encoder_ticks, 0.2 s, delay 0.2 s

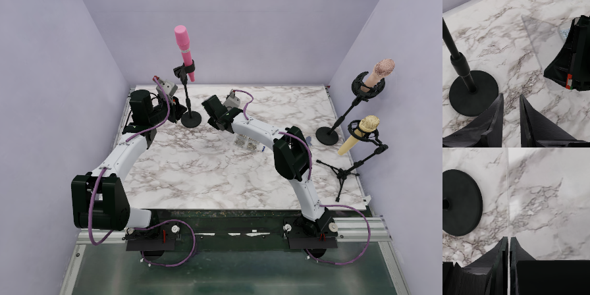R joints 44 131 111 -30 28 67, 459 63 97, 74 4 -67, -35 -83 -44, 2. L joints -4 82 57 8 33 6, 422 187 234, 77 -60 -23, -61 -79 4, 13. Camera -119 46 840, 50 -1 -86, -1 -100 1
2547,3541,3309,1711,2371,2806,2,1998,2980,2699,2144,2425,2120,13

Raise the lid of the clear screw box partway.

2539,3503,3296,1742,2391,2809,18,2008,3098,2686,2237,2493,2183,0
